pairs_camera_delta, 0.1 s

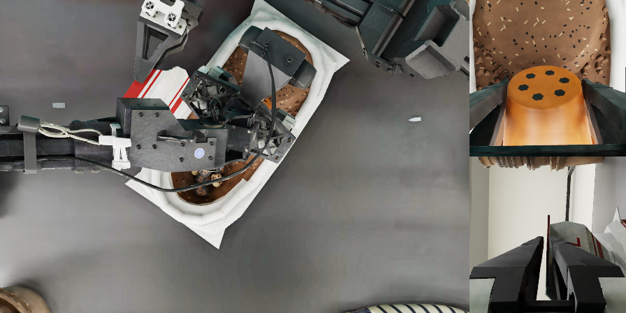R -123 -115 741, -46 89 -2, -4 0 100, 1. L 25 -77 774, 23 -31 92, 82 57 -2, 57. Camera 868, 0 -1 -100

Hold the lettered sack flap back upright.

R: position x=+1 y=+3 z=+5 rotation rx=+0.5 ry=+0.4 rz=-0.5 grip=-1 | L: position x=-10 y=+12 z=+23 rotation rx=-4.5 ry=-4.9 rz=+0.6 grip=-41
